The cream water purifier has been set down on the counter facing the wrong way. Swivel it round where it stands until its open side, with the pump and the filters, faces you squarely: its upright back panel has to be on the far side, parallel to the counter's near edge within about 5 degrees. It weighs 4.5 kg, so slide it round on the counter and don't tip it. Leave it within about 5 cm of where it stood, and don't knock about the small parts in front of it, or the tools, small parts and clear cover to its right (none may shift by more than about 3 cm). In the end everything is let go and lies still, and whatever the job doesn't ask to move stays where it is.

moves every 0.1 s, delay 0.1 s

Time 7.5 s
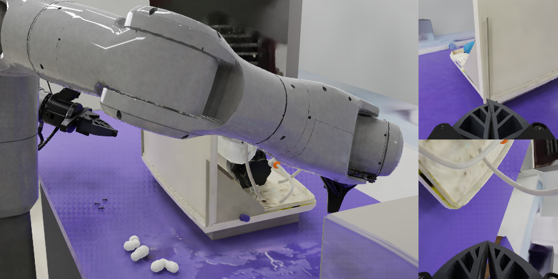C518 R560594476510554584519416551000e490528382 L447595545594530484483500401000e340564491

R502508508499495497500 L503504494
R502508506499496498500 L503503494500501500500
R502507506499496498500 L502503495500502500500
R501505505499497498500 L502503496
R501505505499497499500 L502502496
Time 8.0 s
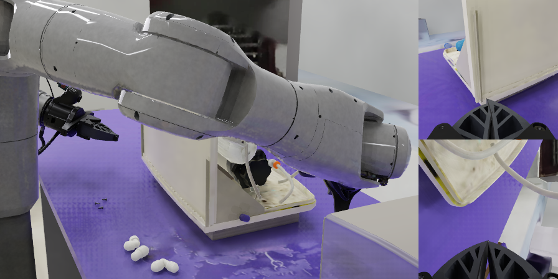C518 R561597478507555583513417554000e493529387 L448596543594530482481500402000e340564491

R501505505499497499500 L502502496
R501505505499497498500 L502502497500501501500
R500504504499497498500 L501502497
R500503504 L501501497
R501503504500498499500 L502501497
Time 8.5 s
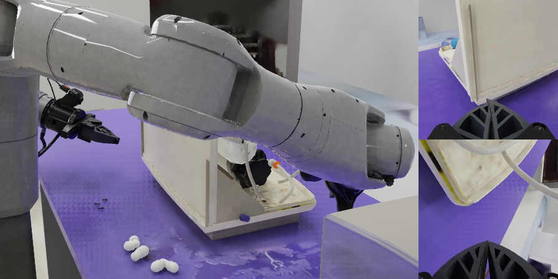C518 R561599480505556583508417556000e494530389 L449597541593531481480500402000e340564491

R501503503 L501501497500501500500
R501503503499498499500 L501501497
R500502503 L501501497
R500502504500498499500 L501502497
R501502504500498499500 L501502498500501500500
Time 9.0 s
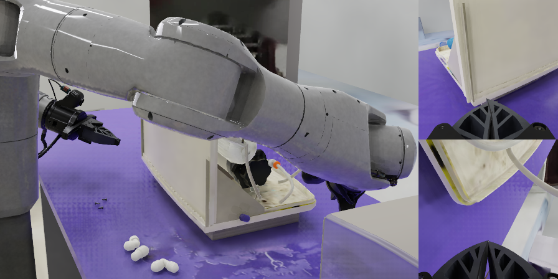C518 R562600481503557582505418556000e496530392 L449598540593531481480500402000e340564491

R500503504500498499500 L501502498
R500502503500498499500e504496507 L501501498
R500503503499498499500e505495507 L501501497
R501503503 L501501497500501500500
R501503503499498499500 L501501498
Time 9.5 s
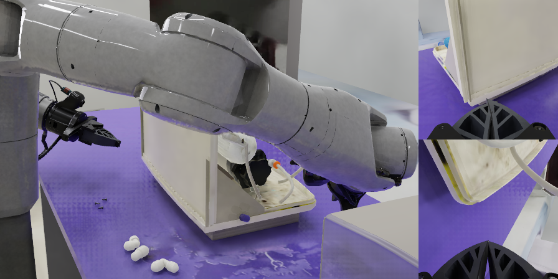C518 R562601482502557582502418557000e497530394 L449598539593531480479500402000e340564491

R501502502 L501501498
hold
hold
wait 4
R498504504500499500500 L504501499
R496507509500498500500 L507502498
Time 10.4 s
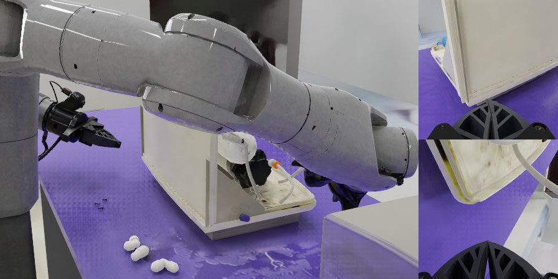C518 R562602483501558582500418558000e498531396 L450599539593531479478500402000e340565491

R495509511500497500500 L509501498
R496509511500497500500 L509501498
R496510511500497500500 L509501497
R496508509 L508501498
R496508509500498500500 L508501498
